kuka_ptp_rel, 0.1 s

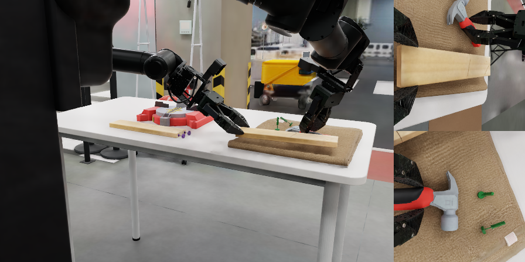R joints -43 -60 51 -61 -12 10 63, 480 -458 27, 17 36 -92, 90 -43 0, 37. L joints -47 4 -82 -79 35 28 -12, 348 -298 42, 8 -82 -57, -100 -10 0, 61. Camera -664 -673 349, 85 46 -27, 47 -88 0

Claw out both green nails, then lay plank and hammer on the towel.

R: GRIP(0.0)
L: PTP_REL {A1 0.15, A2 -0.11, A3 -0.13, A4 0.65, A5 -0.21, A6 -0.53, A7 -0.19}
L: GRIP(20.1)
